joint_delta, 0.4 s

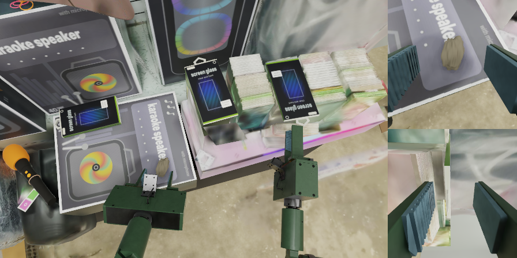R joints 121 -99 -85 -120 -27 58 -87, 663 -393 127, 92 -39 2, -2 1 100, 35. L joints -147 -110 150 -90 -12 103 -51, 660 -60 64, 63 -23 -74, -34 -94 0, 59. Torso joints 349. Base. Camera 526 -115 713, 33 -9 -94, -26 -97 0

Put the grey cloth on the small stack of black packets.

R501497501501498506498501 L504510497505486471535501 B500500500
